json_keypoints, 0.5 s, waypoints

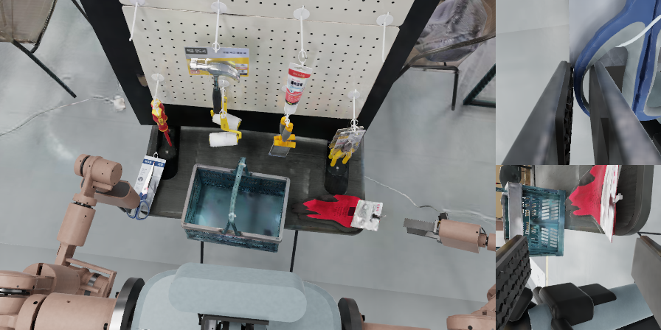R 373 -468 146, 25 86 -45, 2 -46 -89, 60. L 380 394 50, -2 -11 -99, -14 -98 11, 8. Camera -27 -12 1422, 40 3 -92, 9 -100 1
{"right": {"points": [343.0, -571.6, 199.7, 372.3, -449.9, 181.7, 373.7, -487.0, 110.8]}, "left": {"points": [382.2, 407.8, 168.8, 378.0, 380.7, 51.1, 382.0, 408.2, 48.0]}}

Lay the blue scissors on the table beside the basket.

{"right": {"points": [343.1, -571.7, 199.5, 372.4, -449.9, 181.7, 373.6, -487.0, 110.6]}, "left": {"points": [376.4, 391.8, 139.1, 376.2, 367.9, 21.1, 376.8, 387.7, 18.7]}}
